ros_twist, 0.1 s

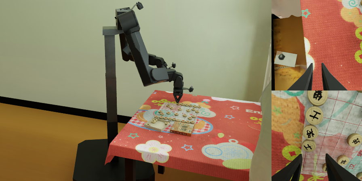R 470 -150 42, -1 -1 -100, -27 -96 2, 41. L 472 104 111, 47 -31 -83, -54 -84 0, 16. Base. Camera -37 -1970 797, 11 93 -34, 99 -11 0

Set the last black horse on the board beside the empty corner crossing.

right_twist: {linear: {x: -0.127, y: -0.200, z: 0.040}, angular: {x: -0.08, y: -0.07, z: -0.06}}
right_gripper: {position: 0.043}
left_twist: {linear: {x: 0.000, y: 0.000, z: 0.000}, angular: {x: 0.00, y: 0.00, z: 0.00}}
left_gripper: {position: 0.016}
cmd_vel: {linear: {x: 0.000, y: 0.000}, angular: {z: 0.02}}
